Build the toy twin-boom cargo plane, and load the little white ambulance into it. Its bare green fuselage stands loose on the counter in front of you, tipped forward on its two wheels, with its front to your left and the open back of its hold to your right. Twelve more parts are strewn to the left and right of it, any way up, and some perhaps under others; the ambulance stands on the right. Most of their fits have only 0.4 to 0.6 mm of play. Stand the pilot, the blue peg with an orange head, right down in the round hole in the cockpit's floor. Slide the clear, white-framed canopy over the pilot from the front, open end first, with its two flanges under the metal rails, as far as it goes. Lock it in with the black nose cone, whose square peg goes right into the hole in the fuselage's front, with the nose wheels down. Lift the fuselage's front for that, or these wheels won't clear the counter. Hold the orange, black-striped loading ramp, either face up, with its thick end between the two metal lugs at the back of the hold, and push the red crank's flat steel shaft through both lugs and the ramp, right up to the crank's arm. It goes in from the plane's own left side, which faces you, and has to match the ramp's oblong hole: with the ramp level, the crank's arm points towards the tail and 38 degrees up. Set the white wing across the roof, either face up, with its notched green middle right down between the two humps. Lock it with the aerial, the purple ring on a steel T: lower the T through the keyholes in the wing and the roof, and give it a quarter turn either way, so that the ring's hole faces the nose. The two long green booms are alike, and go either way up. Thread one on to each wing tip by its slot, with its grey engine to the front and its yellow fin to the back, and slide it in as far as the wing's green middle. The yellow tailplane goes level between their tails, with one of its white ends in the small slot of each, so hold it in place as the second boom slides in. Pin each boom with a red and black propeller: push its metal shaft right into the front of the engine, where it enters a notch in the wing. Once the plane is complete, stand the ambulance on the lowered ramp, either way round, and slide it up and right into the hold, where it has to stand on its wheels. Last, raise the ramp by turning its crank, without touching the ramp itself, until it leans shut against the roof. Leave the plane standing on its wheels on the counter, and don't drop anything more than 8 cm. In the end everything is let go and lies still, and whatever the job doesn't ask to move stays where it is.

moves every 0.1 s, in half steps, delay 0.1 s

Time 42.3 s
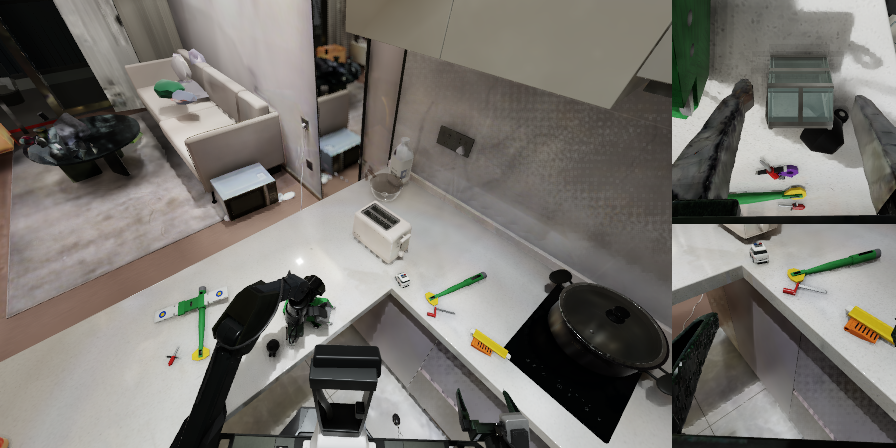C546 R583690298504518598600501496101 L463731353484599500509501400064

L490544497
L492530498
L492522498
L494514498
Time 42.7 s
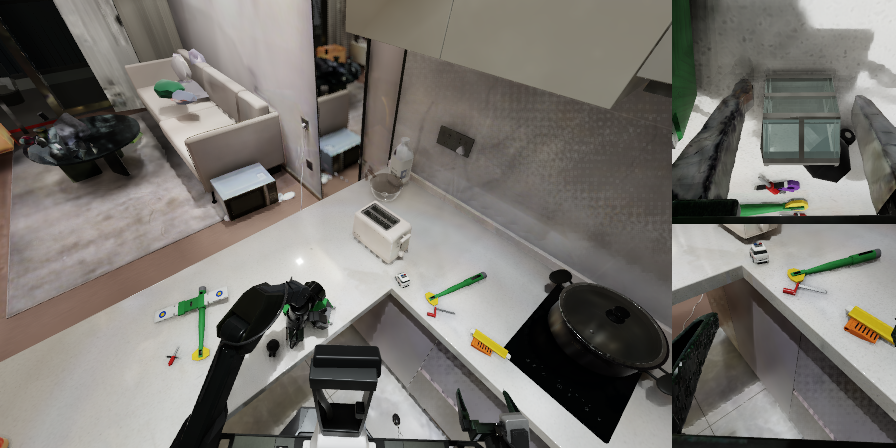C546 R583690298504518598600501496101 L463737353482598500508501400064

L496510498
L496506498
L498506500
L498506500
L496506500
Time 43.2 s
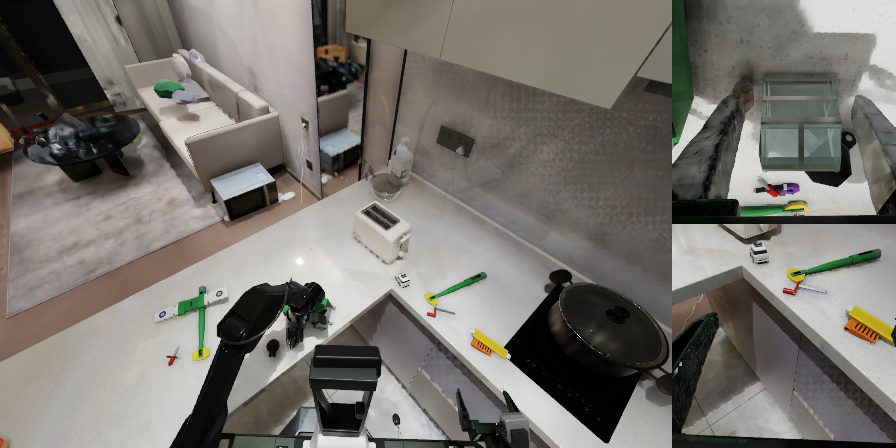C546 R583690298504518598600501496101 L462738353482598499508501400064

L496504498
hold
hold
hold
L500500500500500502465
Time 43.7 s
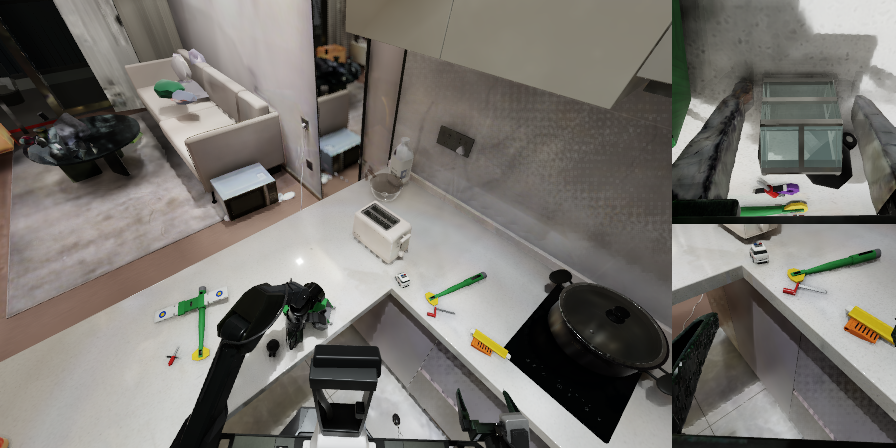C546 R583690298504518598600501496101 L462739353482598499509501400064

L500500500500500502465
L502502500500500500478
L502500500500500500487
L502500500500500500487
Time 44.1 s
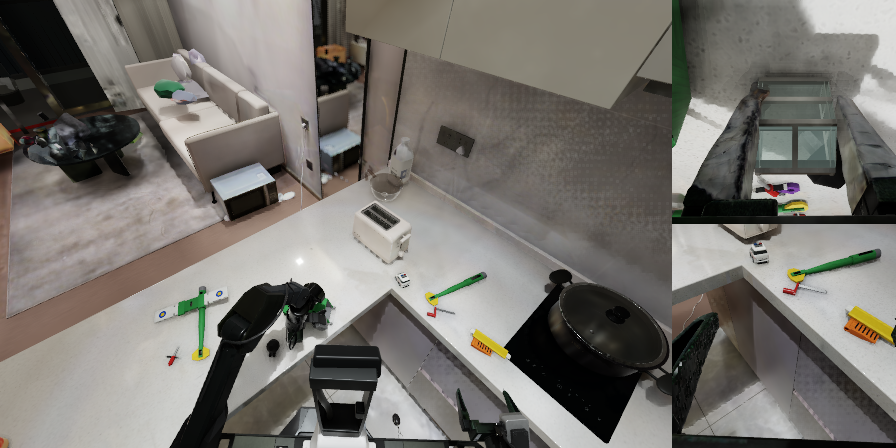C546 R583690298504518598600501496101 L462739353481598499508501400044

L502500500500500500487
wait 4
L502490500
L504482500502502500490
L502474498502516500490
L500468494500530500490
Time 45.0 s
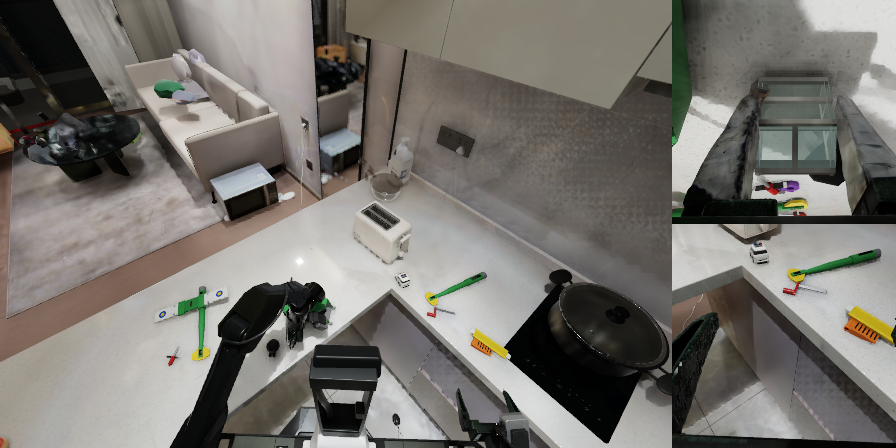C546 R583690298504518598600501496101 L462738353480598499507501400044

L500472494500548500490
L500484494502560500490
L500494492502564500490
L497496490502564502490
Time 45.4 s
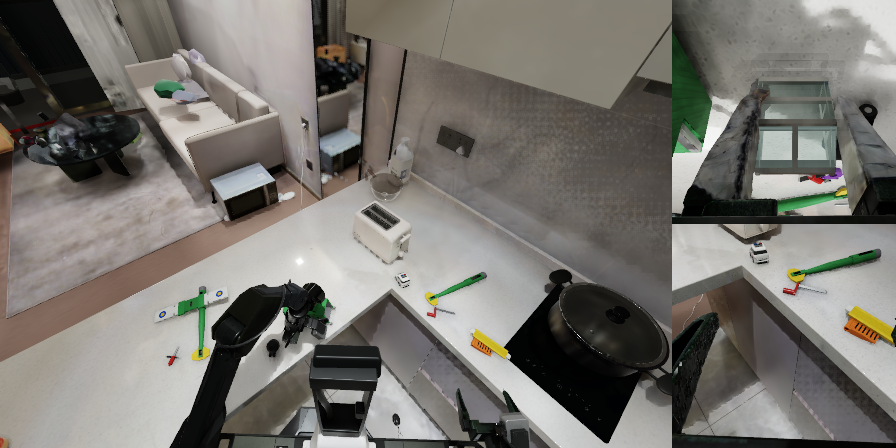C546 R583690298504518598600501496101 L462735352481598505471500404044

L497500490502552502490
L498506492502540500490
L496514496500522500490
L496518498500508500490
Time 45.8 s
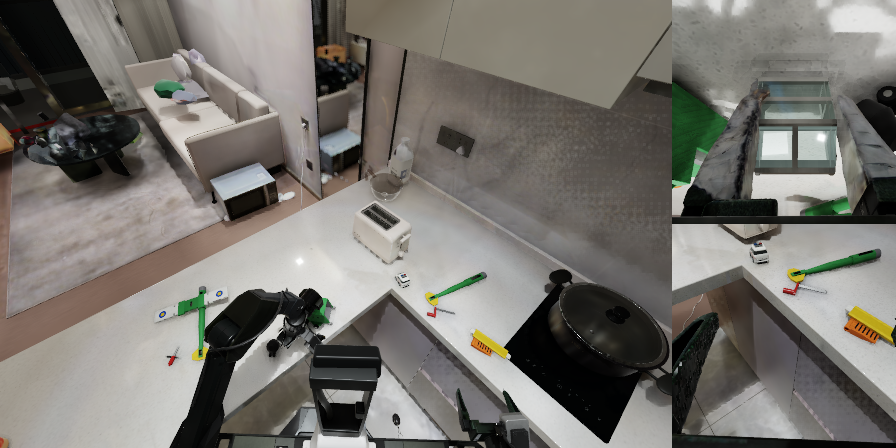C546 R583690298504518598600501496101 L461737351483598512441499419044

L498516500
L498512498
L496506498
hold
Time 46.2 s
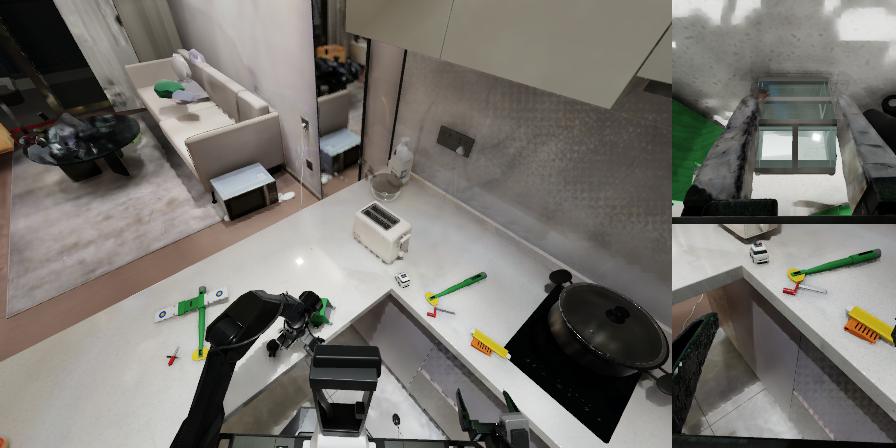C546 R583690298504518598600501496101 L461739350484598512439500421044

hold
hold
hold
hold
hold
